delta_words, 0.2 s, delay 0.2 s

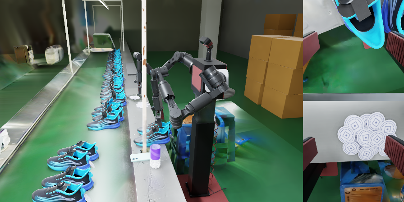R -120 699 2145, -2 100 0, -12 0 99, 86. L 72 686 1431, 18 98 7, 20 -11 97, 86. Camera 847, 0 34 94, 100 0 0

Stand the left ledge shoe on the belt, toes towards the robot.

R right 0 L left 81 away 13 tipnear 5 ccw 17 tipright 2
